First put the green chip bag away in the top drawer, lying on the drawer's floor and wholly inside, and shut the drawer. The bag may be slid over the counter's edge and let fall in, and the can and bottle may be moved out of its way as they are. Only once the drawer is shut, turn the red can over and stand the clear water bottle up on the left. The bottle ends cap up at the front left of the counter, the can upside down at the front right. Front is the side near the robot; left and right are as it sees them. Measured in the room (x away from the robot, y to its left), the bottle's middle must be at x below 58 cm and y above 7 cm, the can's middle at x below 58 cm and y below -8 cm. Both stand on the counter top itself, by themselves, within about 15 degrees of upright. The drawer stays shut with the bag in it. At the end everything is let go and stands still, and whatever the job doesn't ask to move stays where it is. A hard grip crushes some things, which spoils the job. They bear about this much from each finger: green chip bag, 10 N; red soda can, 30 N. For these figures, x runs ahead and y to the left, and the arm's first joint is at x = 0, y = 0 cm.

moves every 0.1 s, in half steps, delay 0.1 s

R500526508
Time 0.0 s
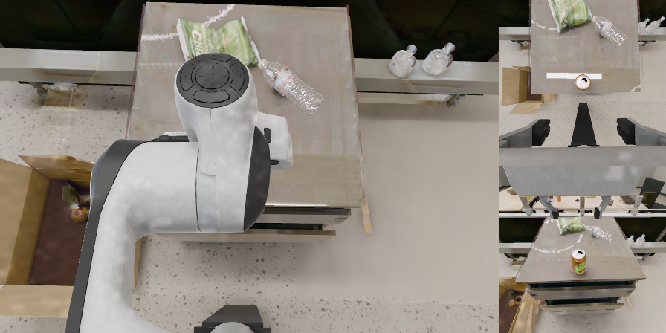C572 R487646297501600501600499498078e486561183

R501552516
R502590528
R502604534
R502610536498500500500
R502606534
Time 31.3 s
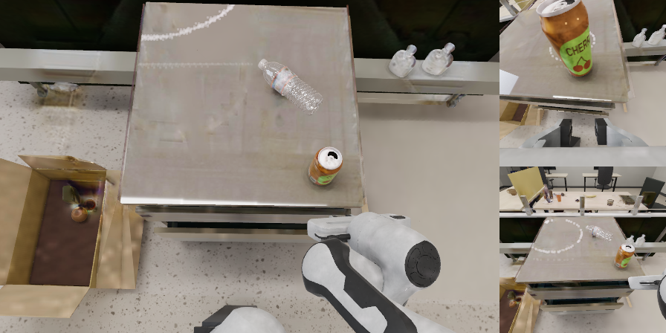C572 R548705287480590538598517511029e541579195

R486426527484490499517
R488422533484490497512
R481420553480484495521
R476418572476482493514
R471438590475482491524
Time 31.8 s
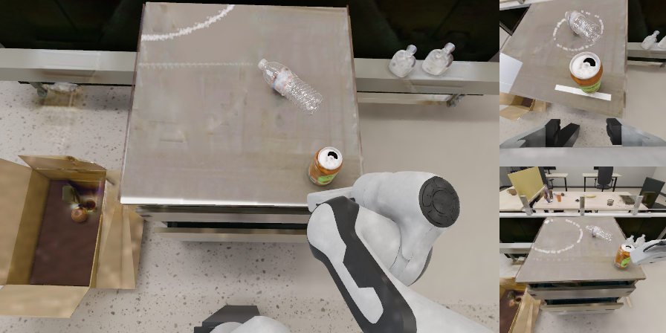C572 R544684300480596521596516521062e532572197

R470458598477482491515
R473486590482484493509
R479494583486488493500e496496598
R483504577488488493500e496502592
R479502581488488493500
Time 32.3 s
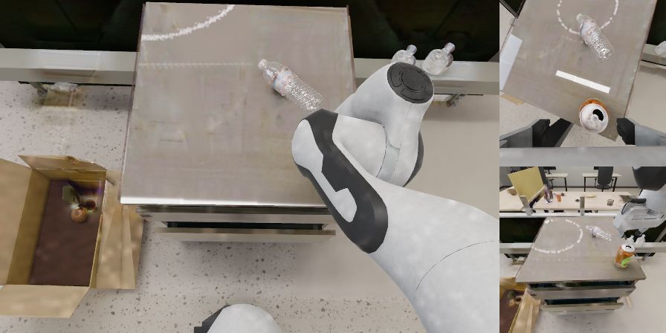C572 R537678323485599505593513533077e531570219

R477502590487486491500
R480506593487486491500
R476512602487484491500
R475514610487482489500
R473518618489478487500
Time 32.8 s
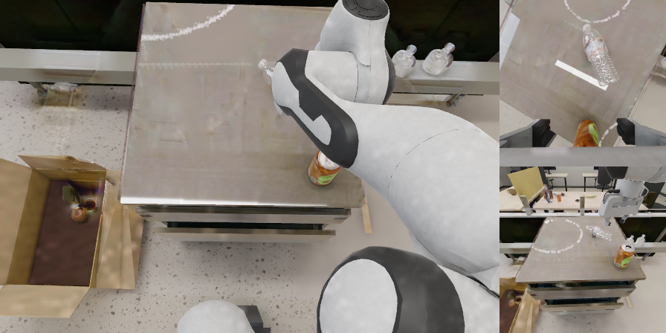C572 R529679349492599493588510547077e532579243

R471524620489476485500e477566622
R475542616493470482500e467574618
R477552612495464480500
R485552585497468484500
R494544562497476488500
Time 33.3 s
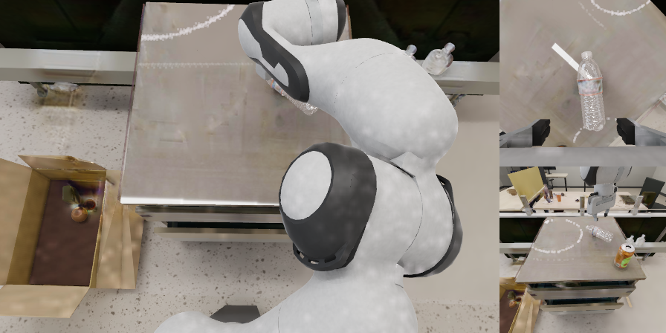C572 R521690377509599487572502569077e528595268

R502516528500488494500
R500502508
R502496498
hold
hold
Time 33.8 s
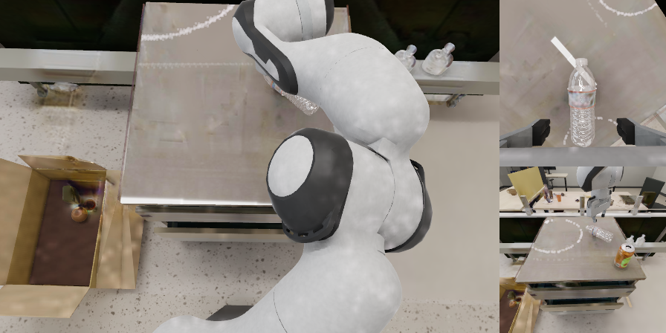C572 R521692381512599488568501573077e525601274

hold
hold
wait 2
R494524504
R489548511
R487572513
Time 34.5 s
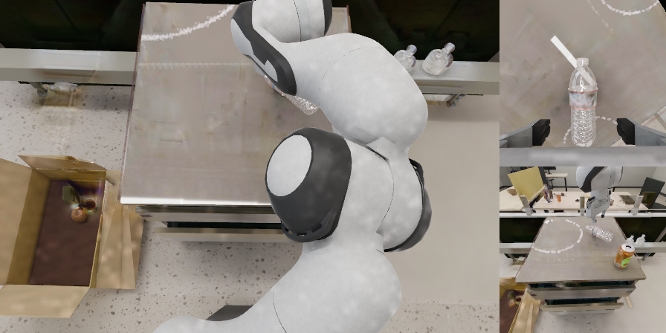C572 R520696381513598488568501573077e525603275

R493576512
R502566504
R506560498
R508552496
R506546498
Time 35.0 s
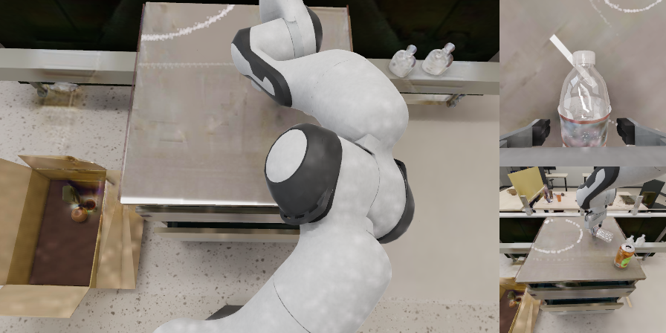C572 R520713381512598487568501573077e525611279

R502524502500500500495e492508506
R500506504500500498495e490500505
R498494504500500500495
R498496500500500500495
R502502498500500502495
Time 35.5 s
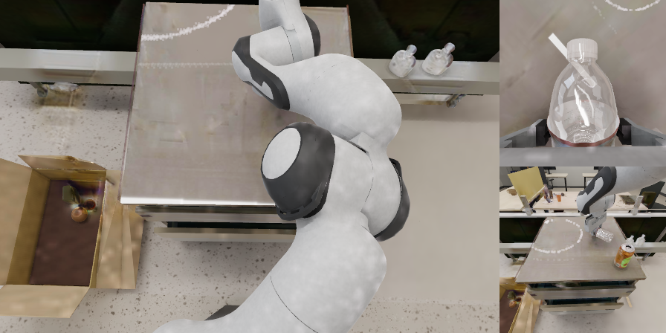C572 R520716381513598488568500573067e524613280

R500502500500500502495
R498502500500500502495
R498502500500500500495
R498502500500500500508
hold
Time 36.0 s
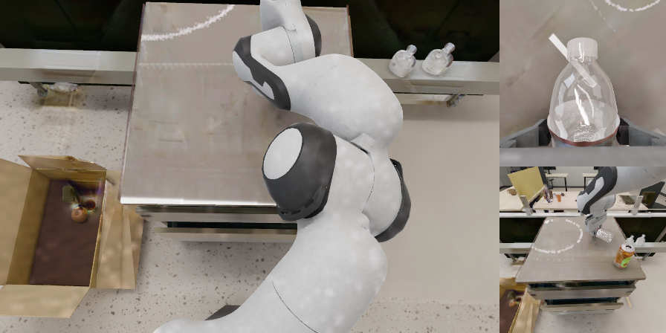C572 R520716381513598487568500573066e525613279

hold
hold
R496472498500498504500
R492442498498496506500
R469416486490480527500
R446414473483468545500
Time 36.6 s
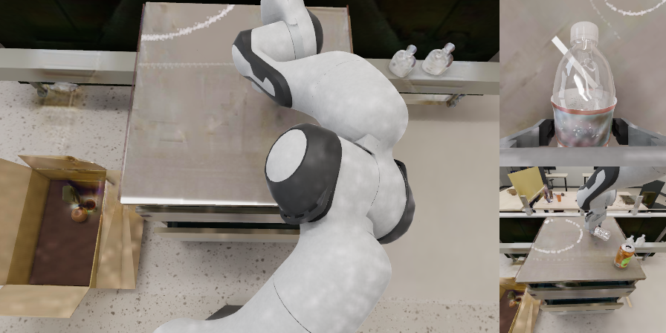C572 R517707380506599486563508578061e526611278

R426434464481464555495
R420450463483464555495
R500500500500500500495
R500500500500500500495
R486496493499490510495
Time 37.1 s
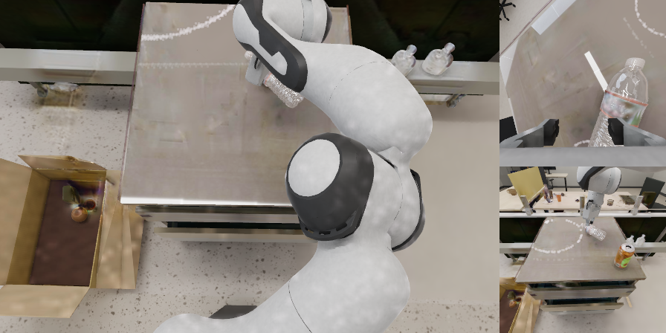C572 R507700376484596477543528586046e530609275

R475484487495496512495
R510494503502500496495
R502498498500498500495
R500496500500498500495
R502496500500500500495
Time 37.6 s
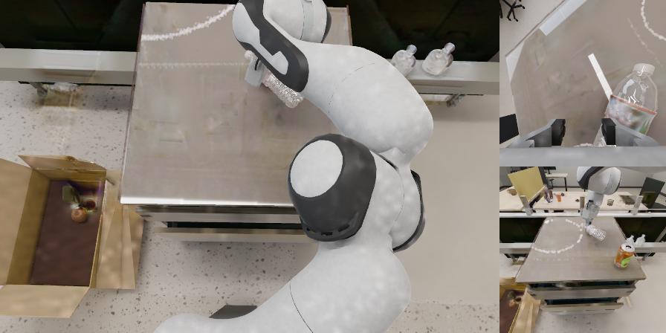C572 R504698374479594475539532586032e530610275

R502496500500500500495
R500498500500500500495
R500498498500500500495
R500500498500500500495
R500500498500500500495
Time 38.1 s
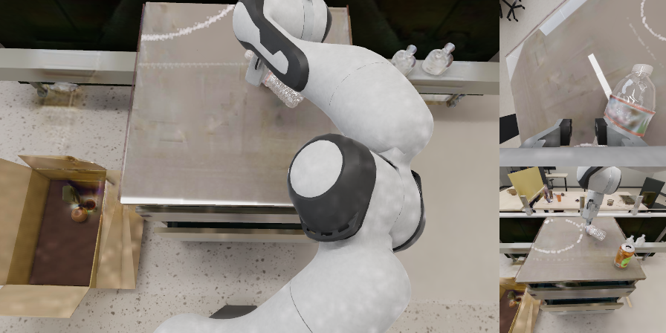C572 R504698374479594475539532586020e530609275

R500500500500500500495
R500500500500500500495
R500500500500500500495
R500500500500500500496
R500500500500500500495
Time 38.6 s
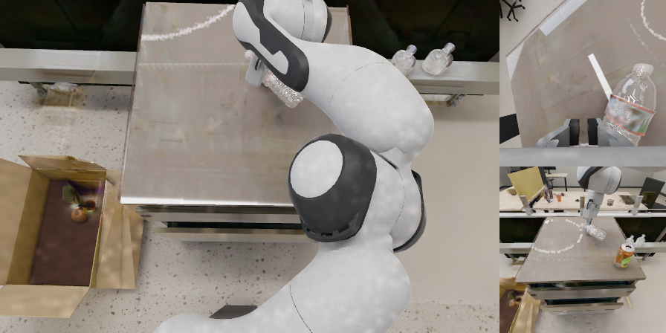C572 R504698374479594475539532586004e530609274

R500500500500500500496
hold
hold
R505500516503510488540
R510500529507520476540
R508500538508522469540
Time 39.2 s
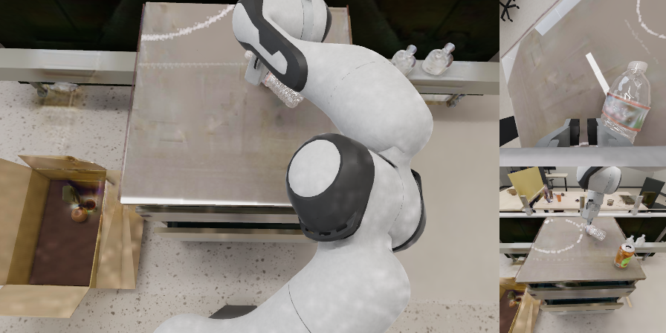C572 R506697377485596478548526584031e528609275

R508500538506524472540
R514502537508524471531
R514502537508524471517
R508502536506522472500
R510500535506522474500
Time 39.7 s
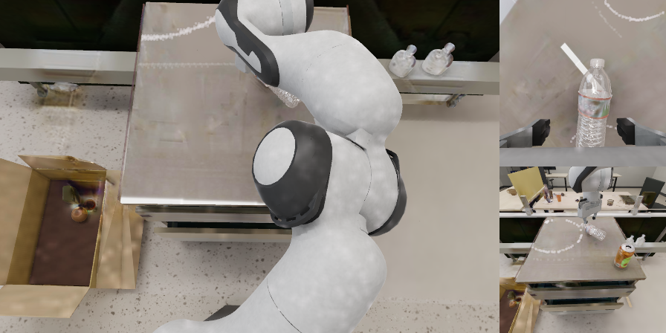C572 R508697386507599486570506572077e520607280

R507500520503512486500
R502504506
R504504498
hold
hold
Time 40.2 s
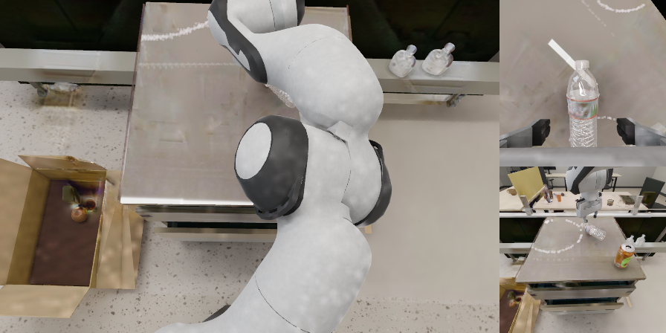C572 R509697388512598487573500568077e517608282

hold
hold
hold
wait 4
R498528502
R496558504
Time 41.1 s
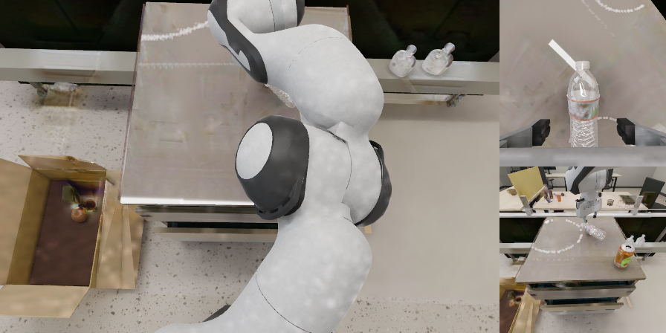C572 R509698388512598486573500568077e517610282

R500578502
R506576498
R510556495
R508548496
R504526498502500498495
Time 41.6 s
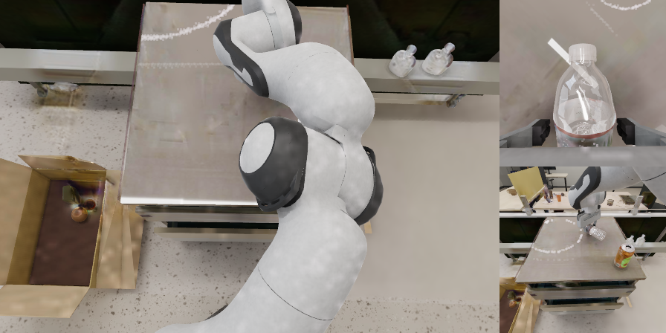C572 R510716387512598486573501568077e517617284

R500506502502500498495
R498498500500500498494
R500500498500500500494
R502500500500500500495
R502500500500500500494
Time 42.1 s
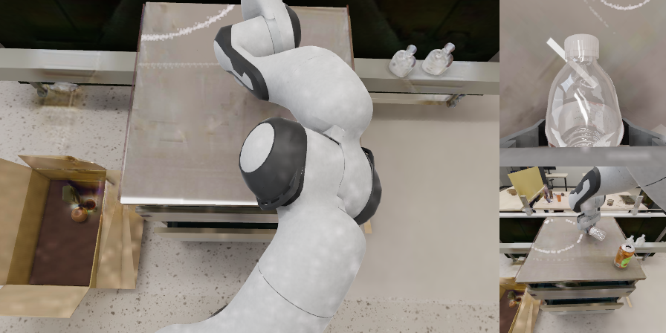C572 R510717388512598487574500568066e517619285

R500500500500498500495
R500500500500498500495
R500498500500500500507
hold
hold
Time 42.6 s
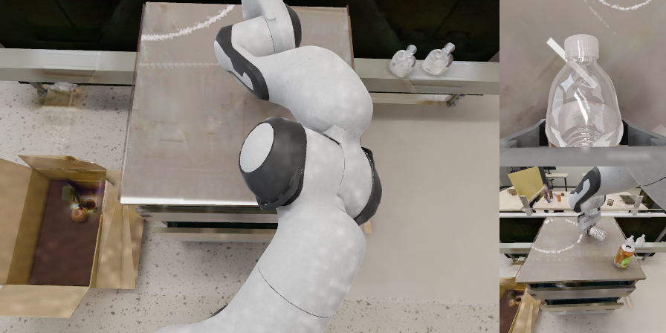C572 R510717388512598487573500568065e518617284

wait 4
R496470498498498504500
R494442496498496506500
R473420484492480527500
R454424471485466543500
R438442462483462553500
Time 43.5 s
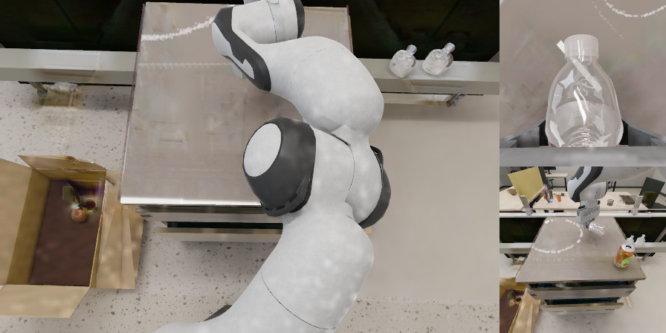C572 R504703385497598482561516577065e520613282

R431450460485462553500
R407464452489464557500
R401474446491468557500
R392484438496472558500e531508484
R390488439498472558500e529514486
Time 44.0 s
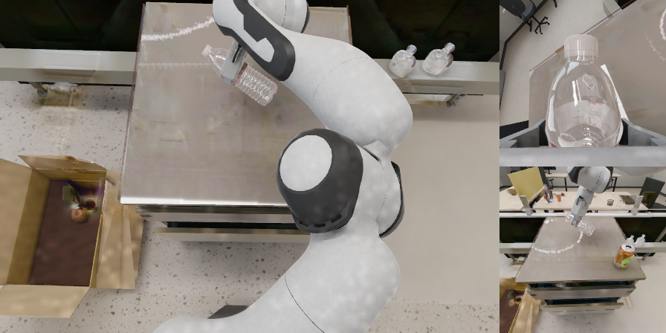C572 R480694371458584465516545588065e528615278

R388490441504474558500
R388490441506478558500
R396494440508480562500
R400492442510480564500
R413488455516484565500
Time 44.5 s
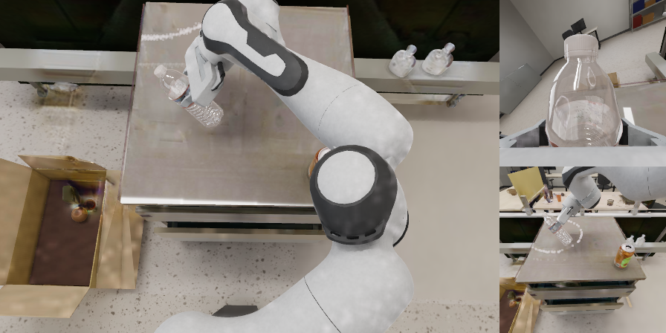C572 R450691355428553455472536589065e536625275

R424484463518486565500
R444484469520490563500e512558493
R454486475520490561500e502544498
R473510490514496535500
R488532499505498514500
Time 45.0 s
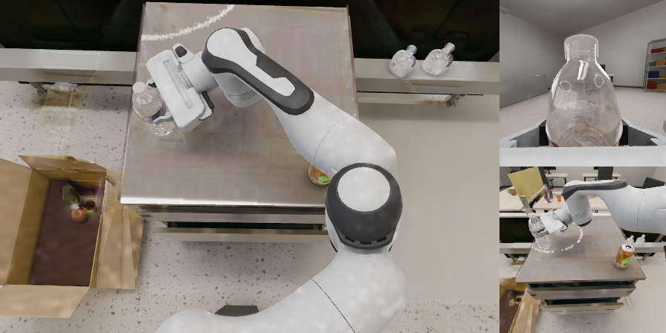C572 R435689347414519453452502588065e538639274

R500534504e485492513
R502520504e485474515
R500504506
R500504504
R502504502
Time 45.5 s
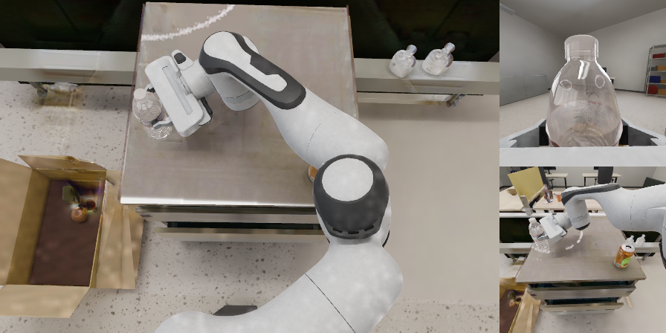C572 R434694347414518453452500588065e536638276

R504504502
hold
hold
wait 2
R502502500500500500514
R502502500500500500513
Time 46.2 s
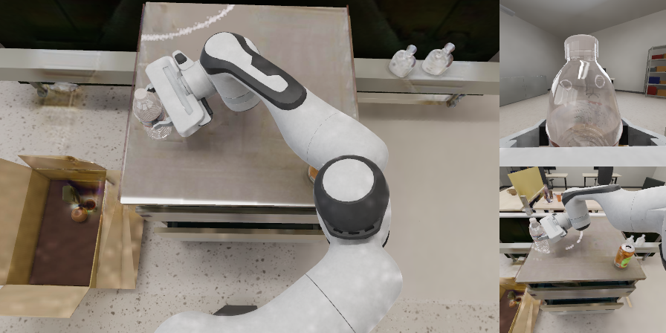C572 R435695347414518453452500588069e536639276

R500500502500500500508
R500496502
R498496502
hold
R525484513
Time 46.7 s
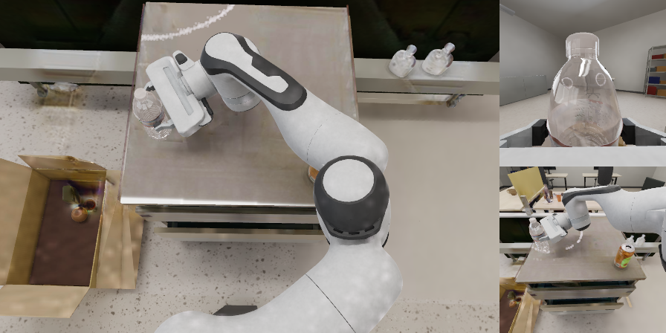C572 R435695347414518453452500588078e536639276

R552468527
R566458534
R558462531e496462502
R523482515e490472507
R502496506
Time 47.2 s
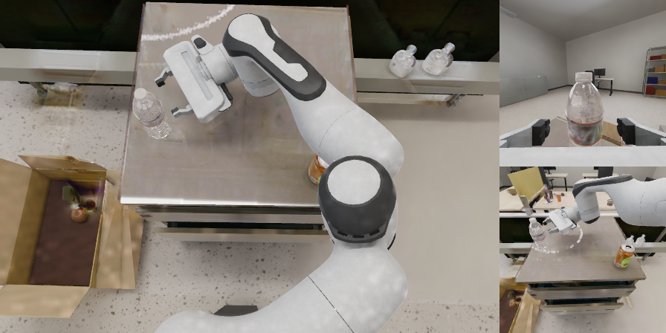C572 R448687354414518453452500588078e537635275

R492502498
R500504500
hold
hold
hold
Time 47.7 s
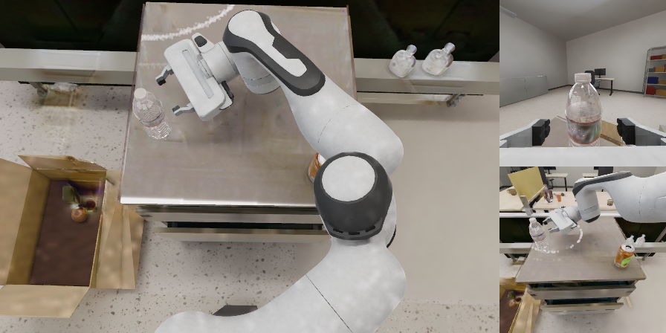C572 R447687354414518453452500588078e535634277

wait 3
R522504497508482494500
R544508493515462487500
R568510496521442481500
R574512496523434479500
R583520485521430479500
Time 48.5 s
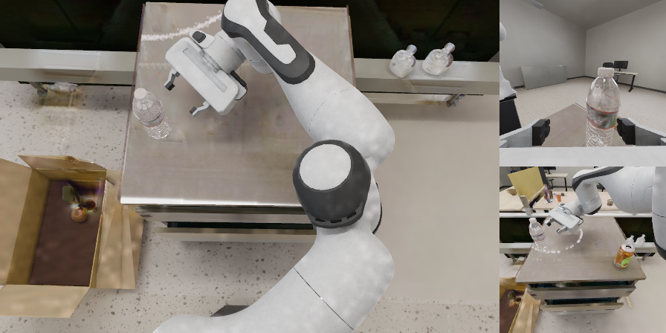C572 R459689351440535429423496564078e526631282

R587522479517430481500
R592524468511428483500e439478524
R594524460507426486500e459468513
R600524456501426486500
R607526453495426486500
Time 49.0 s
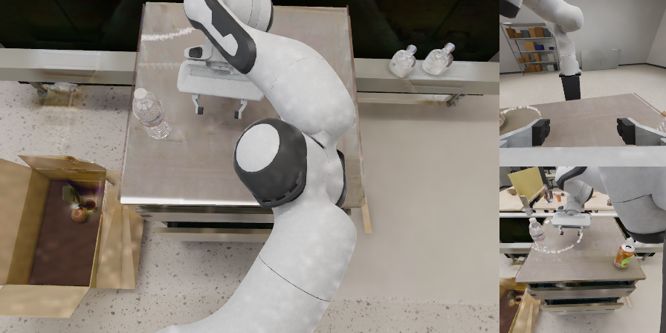C572 R482694342502547412400505501078e513626288

R619530453487428487500
R626528456483428487500
R616522463477432485500
R606518468473436484500
R583512475467442482500e488478499
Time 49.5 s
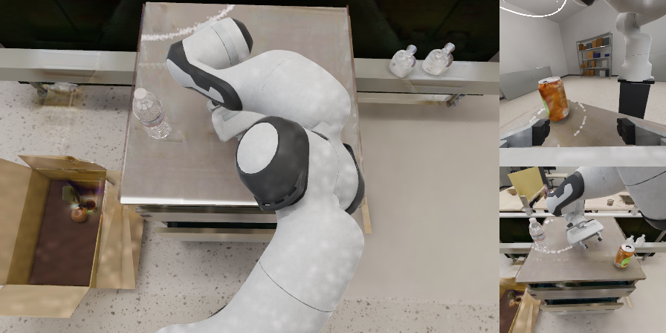C572 R512701331560527425421510440078e514620286

R569510480463446480500e480482503
R549504489467456482500
R540506494473462484500
R526500496487482491500
R510498501498494498500
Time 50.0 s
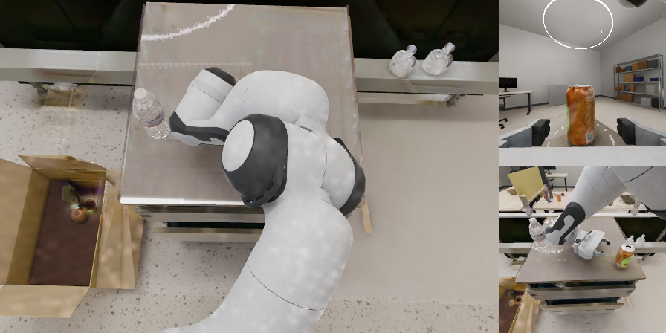C572 R525703326586499448448499414078e512618287

R498494504
R498496502
hold
hold
hold
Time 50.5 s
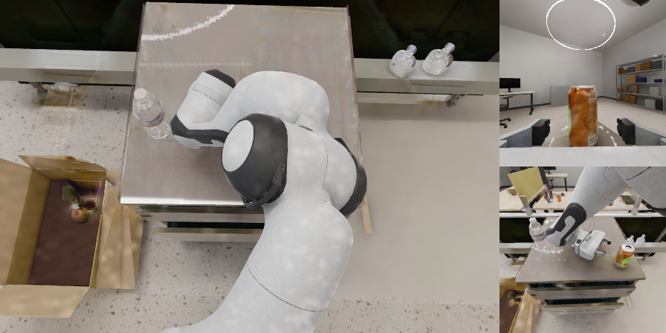C572 R524703327585501448448499415078e513617286

hold
R525512486
R552522471
R574526457
R572518458
R554504467
R544502471
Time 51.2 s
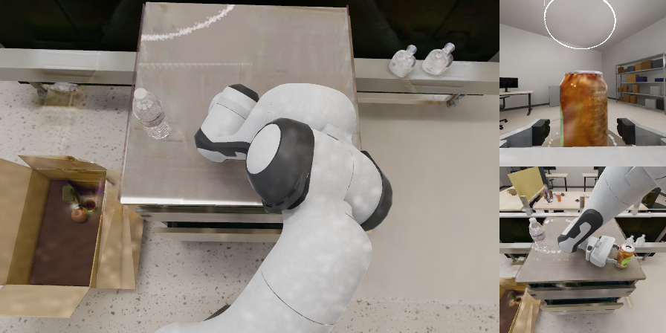C572 R540708318585501447447499415078e520616283

R525500484500498500485
R508500496500500500485e494490500
R496496502e486494505
R496496502
hold
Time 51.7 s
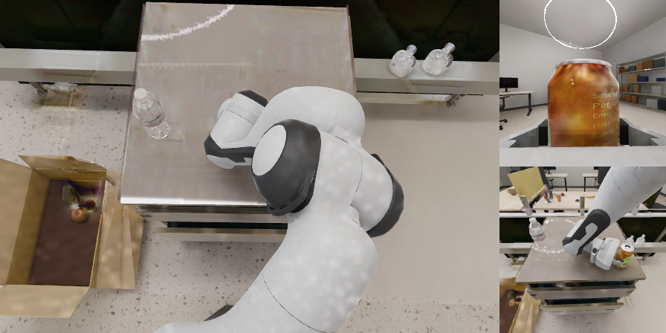C572 R542708316585501448448500415066e522613281

hold
hold
hold
hold
hold
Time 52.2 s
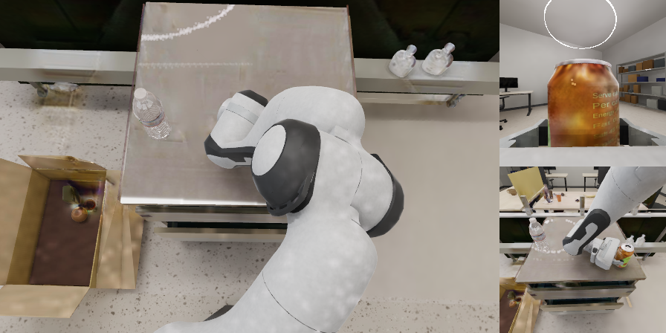C572 R543708316585501447447499415066e521611281

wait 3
R500472500504500498500
R500444500508500496500
R500432500533500478500
R500444500558498462500
R500464498565498456500
R500466498567498456500e478468493
